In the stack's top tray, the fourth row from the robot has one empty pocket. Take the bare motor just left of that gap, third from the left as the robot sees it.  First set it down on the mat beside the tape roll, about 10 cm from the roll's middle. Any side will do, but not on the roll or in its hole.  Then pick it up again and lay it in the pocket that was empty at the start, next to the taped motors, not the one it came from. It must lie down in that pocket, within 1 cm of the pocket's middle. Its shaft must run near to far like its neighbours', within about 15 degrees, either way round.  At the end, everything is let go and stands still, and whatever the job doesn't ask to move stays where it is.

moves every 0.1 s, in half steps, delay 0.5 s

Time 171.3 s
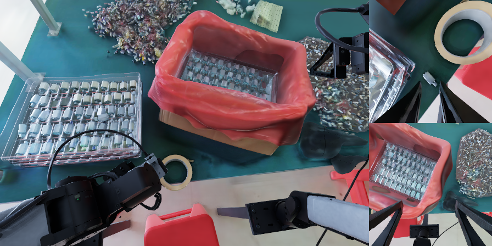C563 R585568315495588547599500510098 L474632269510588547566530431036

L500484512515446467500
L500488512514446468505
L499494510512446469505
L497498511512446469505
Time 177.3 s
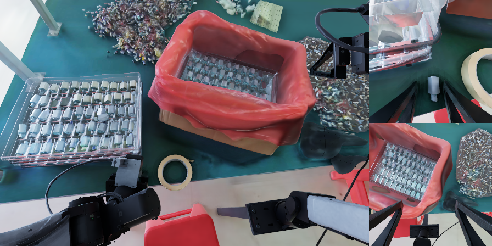C563 R585568315495588547599500510098 L472640271506574567600501491051

L497500499498500501460
L498500501498500501460
L500500500500500500478
L499500498500500500490
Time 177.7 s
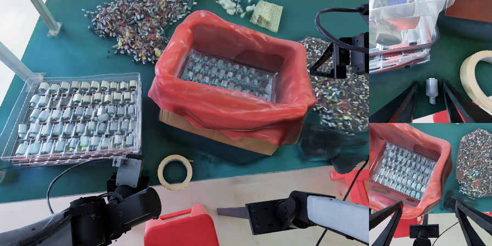C563 R585568315495588547599500510098 L472640272506573568600500491051

L499500498500500500490
L498500501498500501490
L498486501
L503470501
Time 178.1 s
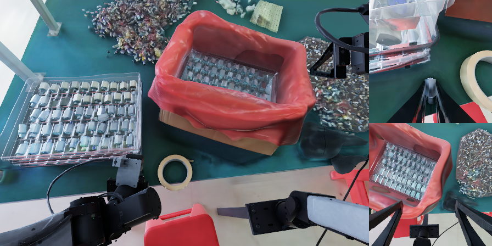C563 R585568315495588547599500510098 L472640272506573568600500491019

L513424502
L530382508502500492490
L547344516505498481490
L547334516505496481490
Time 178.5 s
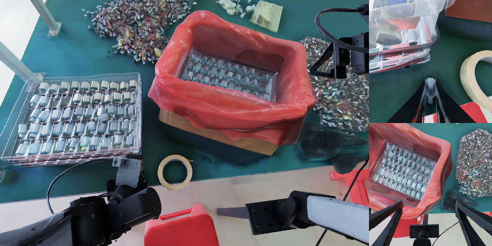C563 R585568315495588547599500510098 L472640272506573568600500491020

L517348532500492484490
L490362550497488483490
L464404561496488486490
L456442559497496490490
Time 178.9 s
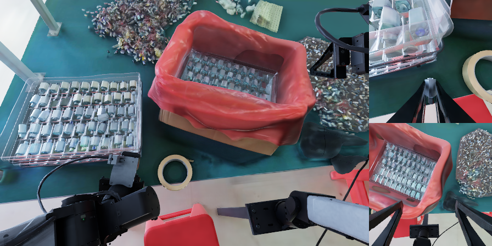C563 R585568315495588547599500510098 L469630271500575566599508491020

L451468555492502495490
L471474541493506497490
L471476541495508496490
L469470549496506493490
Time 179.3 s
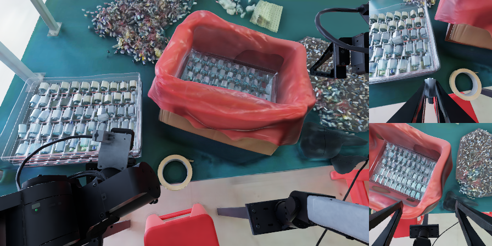C563 R585568315495588547599500510098 L468607278498576565600502501020

L456468559496502493490
L474468546499506494490
L476470549500508496490
L468474556498508497490
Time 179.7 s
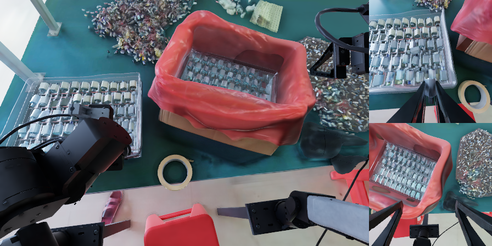C563 R585568315495588547599500510098 L459607285494579562600503506020

L456470566500504496490
L471470552500506496490
L472470554501508495490
L466470560501508495490
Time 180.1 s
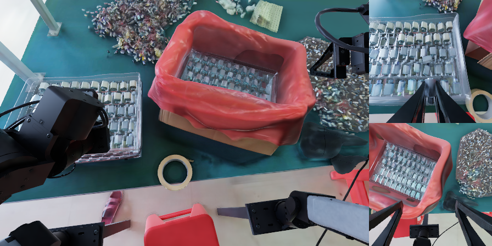C563 R585568315495588547599500510098 L449606293492581558599503510020

L453470570501506495490
L468470556504508495490
L469468558507510496490
L464466564507512496490
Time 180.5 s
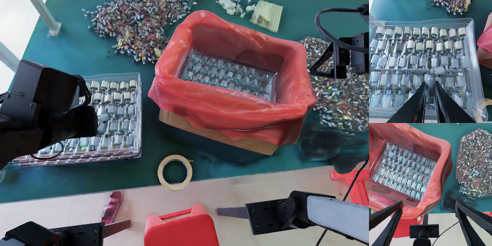C563 R585568315495588547599500510098 L441606300489583555599504514020

L451466574507510496490
L466470560507510496490
L467478557509512495490
L467484557509512495490
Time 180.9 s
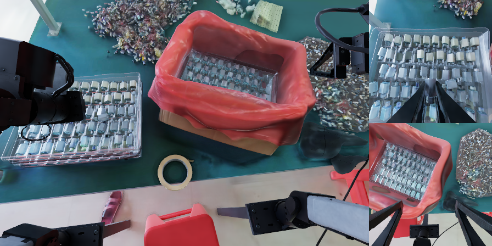C563 R585568315495588547599500510098 L432605308489585552599503516020

L461488556510510497490
L470488548508510498490
L483490538508510498490
L491492531510510497490
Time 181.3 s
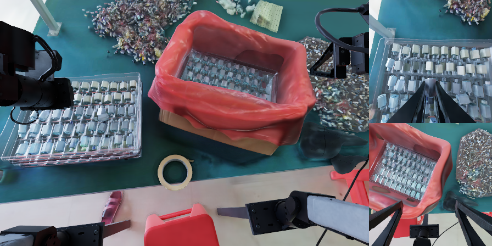C563 R585568315495588547599500510098 L424605315488585552599503517020

L494496525510508497490
L496500516507506496490
L496510509502506496490
L500516504500506496490
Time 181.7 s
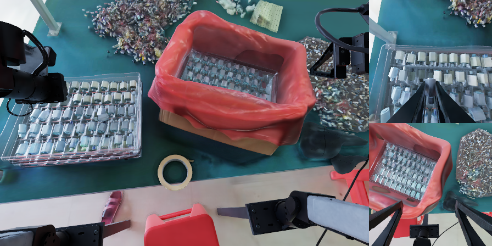C563 R585568315495588547599500510098 L417608321489585552599503515020

L501518502500506496490
L503516501500506496490
L503514501500504496490
L503512501
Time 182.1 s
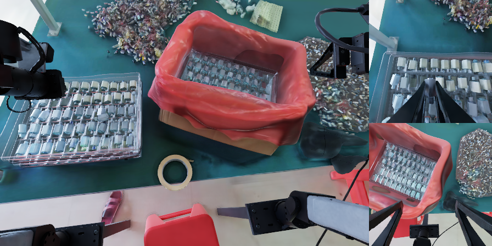C563 R585568315495588547599500510098 L416607324490583555599503514020

L501510502
L501508502
L502506503
L502504503
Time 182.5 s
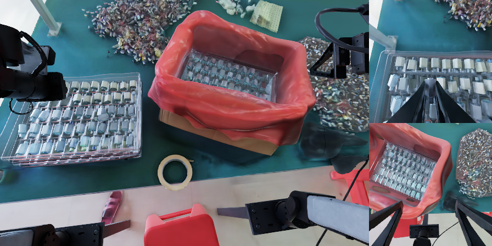C563 R585568315495588547599500510098 L415610324490583555599502514020

L504504502
L504504502
L504504502
L502502503
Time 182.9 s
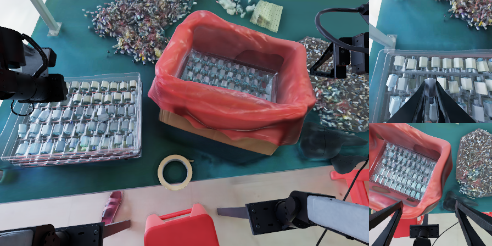C563 R585568315495588547599500510098 L415611324490583555599502514020

L502502503
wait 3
L502506499
L500510496
L500512493
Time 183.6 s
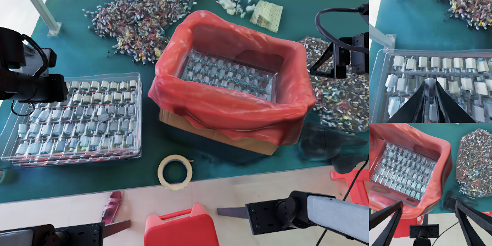C563 R585568315495588547599500510098 L415611324491583555599502514020

L500512493
L500510496
L500508496
L501508497
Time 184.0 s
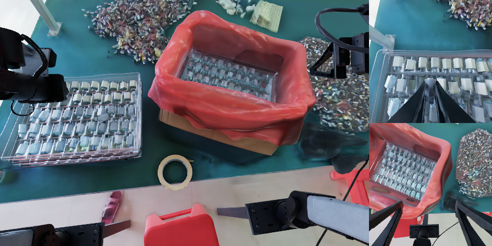C563 R585568315495588547599500510098 L415612324492583555599501513020

L502510499
L501510497
L501512497
L502514499
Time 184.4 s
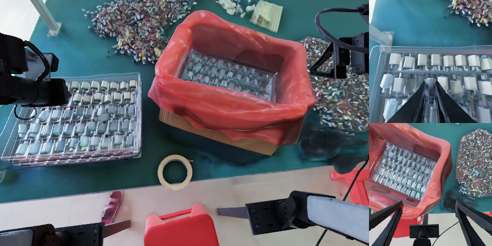C563 R585568315495588547599500510098 L415615323492583555599501513020

L500514500
L502518499
L502518499
L501516497
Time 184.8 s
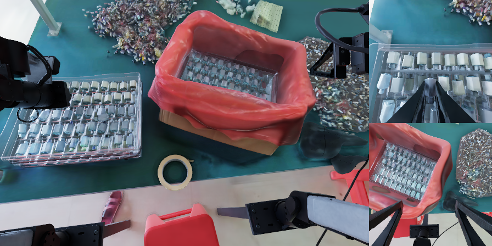C563 R585568315495588547599500510098 L415617323492583555599501513020

L501518497
L501524495
L500500500500500500490
L500500500
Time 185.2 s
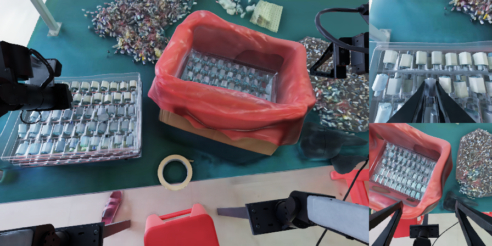C563 R585568315495588547599500510098 L415619323492583556599501513020

hold
hold
L500500500500500500514
L500500500500500500506
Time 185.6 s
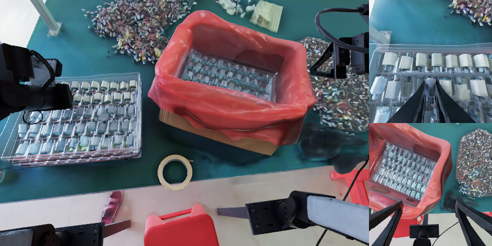C563 R585568315495588547599500510098 L415619324492581558599501513020

hold
hold
hold
hold
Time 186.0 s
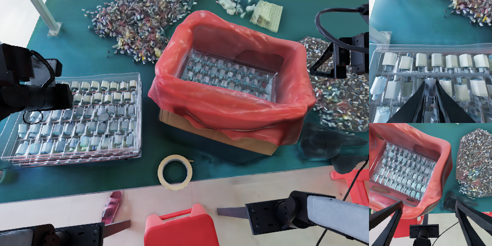C563 R585568315495588547599500510098 L415619324492581558599501513022

hold
L499490498
L499478498
L500452500
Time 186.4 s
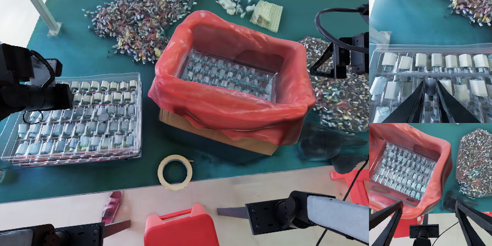C563 R585568315495588547599500510098 L415619324492581558599501513026

L499428503
L497418511508500502500
L496410521515500502500
L496422521515500502500
L497434518515500502500
L498442515515500502500
L498444513513500502500
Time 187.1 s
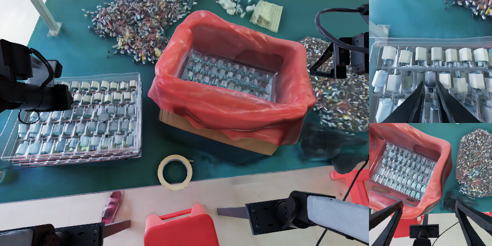C563 R585568315495588547599500510098 L415618321493585552599501512026

L498442513513500502500
L498440515515500502500
L498444515515500502500
L497448514515500502500
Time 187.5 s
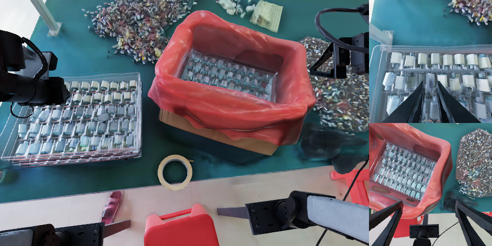C563 R585568315495588547599500510098 L415613322493585553599501512026

L497448514515500502500
L498448513515500502500
L498448513514500503500
L497450514513500502500
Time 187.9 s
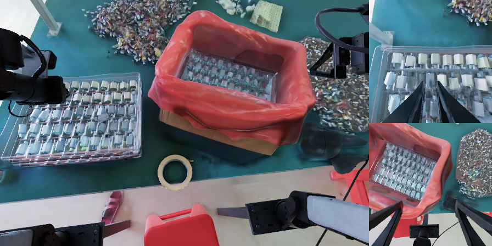C563 R585568315495588547599500510098 L415612322493585552599501512026

L497450514513500502500
L497452514515500502500
L498454513514500503500
L498454513513500502500
L498454513513500502500
L498454513513500502500
L498454513513500502500
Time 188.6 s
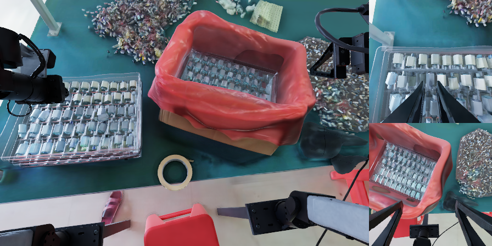C563 R585568315495588547599500510098 L415611322493585553599501512026

L498454513513500502500
L497460511513500502500
L499474505508500502500
L499490503
L499496503
L499496503
L499496503
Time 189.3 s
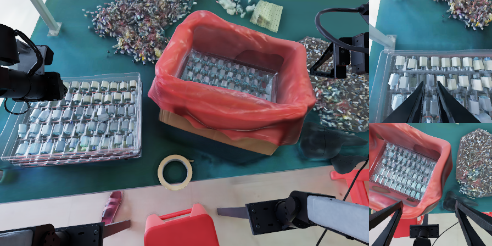C563 R585568315495588547599500510098 L415608324493583555599501512026

L499496503
L499496503
L499496503
hold
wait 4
